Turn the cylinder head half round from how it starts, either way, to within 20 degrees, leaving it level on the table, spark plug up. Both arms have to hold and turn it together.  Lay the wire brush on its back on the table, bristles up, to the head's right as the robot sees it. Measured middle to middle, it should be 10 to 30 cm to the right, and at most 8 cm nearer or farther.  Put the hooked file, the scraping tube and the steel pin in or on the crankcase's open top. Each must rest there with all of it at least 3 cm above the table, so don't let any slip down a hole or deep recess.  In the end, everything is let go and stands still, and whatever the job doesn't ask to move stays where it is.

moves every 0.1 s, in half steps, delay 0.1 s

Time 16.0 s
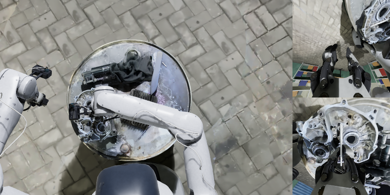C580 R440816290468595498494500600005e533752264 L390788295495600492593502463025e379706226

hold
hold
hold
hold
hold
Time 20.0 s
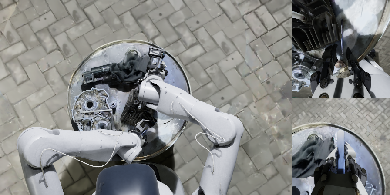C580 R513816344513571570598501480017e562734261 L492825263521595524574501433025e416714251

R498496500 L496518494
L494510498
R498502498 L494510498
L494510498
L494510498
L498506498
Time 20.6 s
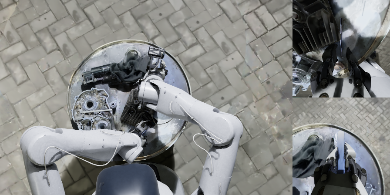C580 R513816344514570570598500481017e560732261 L491827263520595524574501433025e418716251

hold
hold
hold
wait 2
R500500500500500500540 L498504498
R500500500500500500540 L496508496
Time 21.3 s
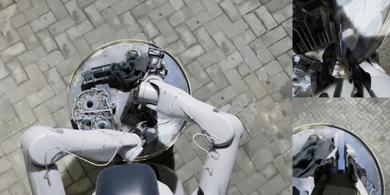C580 R513816344513570570598501481030e560732261 L491828263520595524574501433025e418716252

R500500500500500500529 L494512494500498500500
R500500500500500500510e476470497 L494510494
Re468464495 L494510492498498500500
R502490506 L494510494e510496498
L494514492500496500500e512496499
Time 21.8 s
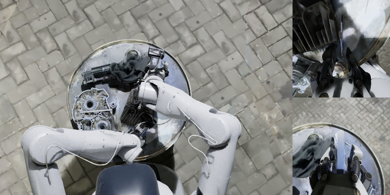C580 R512816344514570570598500481059e557728261 L490830262520595524576500434025e418717252

Re472472495 L496508498
Re464464492 L496508496
R504492504 L496512496
R502498502 L498510494
L498508496
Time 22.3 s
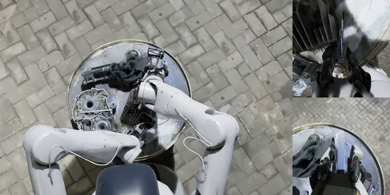C580 R512816344513570570598500481059e553725260 L490832261519595525576501435025e420717252

Re468472493 L500510498e514496499
Re464470490 L500512498e516496499
R500500500500500500500 L500500500
R500500500500500500500 L500500500
hold
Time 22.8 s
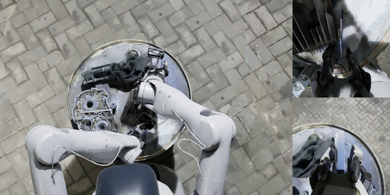C580 R512816344513570570598500481059e550722259 L490833261520595525576501435024e422717252

L500498500
hold
hold
Re504502500
Re506504502
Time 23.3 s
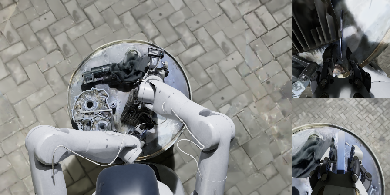C580 R512816344514570570598500481059e549722259 L490833261519595525576501435024e422717252

hold
hold
hold
hold
R500516500480502505500 L500500500500500498476
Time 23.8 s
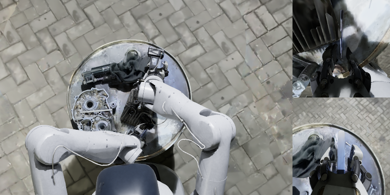C580 R512816344513570570598500481059e549723260 L490833261519595525576501435024e422717252

R500534502461504510500 L500500500500500498476
R502528510478504505500 L500502500500500500489
R502530508
R498524498
R500510498
